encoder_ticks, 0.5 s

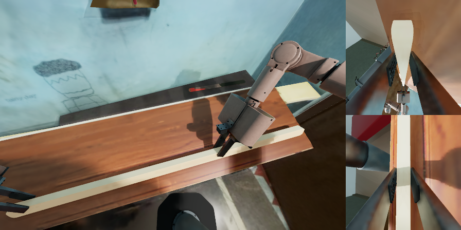R joints -29 95 25 -35 87 94 -63, 343 -39 54, -51 34 -79, 86 22 -46, 22. L joints -156 -74 -15 -68 86 114 -22, 200 534 57, -24 -62 -74, 86 22 -46, 22. Camera 214 134 524, 50 -3 -87, -2 -100 2
1720,3123,2327,1648,3042,3118,1333,22,275,1211,1875,1278,3022,3345,1800,22

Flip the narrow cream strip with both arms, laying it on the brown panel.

1694,2959,2285,1188,2960,2958,1530,0,276,1195,1921,1012,2902,3399,2103,0
